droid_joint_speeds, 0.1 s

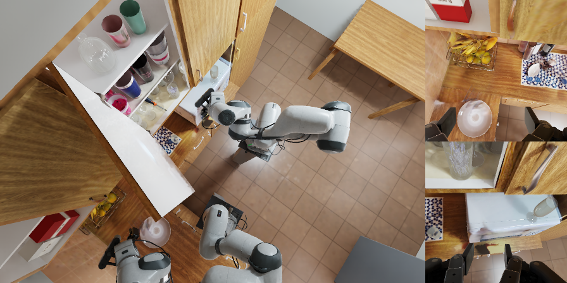R joints 12 -57 9 -169 -25 131 46, 351 -272 693, 46 -31 -83, -30 -94 19, 45. L joints 13 -52 23 -153 5 130 28, 350 519 780, 50 2 -87, 1 -100 -1, 89. Camera 126 84 1785, 9 -16 -98, -88 -48 0

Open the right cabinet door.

[-0.09, -0.31, -1.14, 0.05, -0.10, -0.05, -1.17, 0.50, 0.00, 0.00, 0.00, 0.00, 0.00, 0.00, 0.00, 0.00]
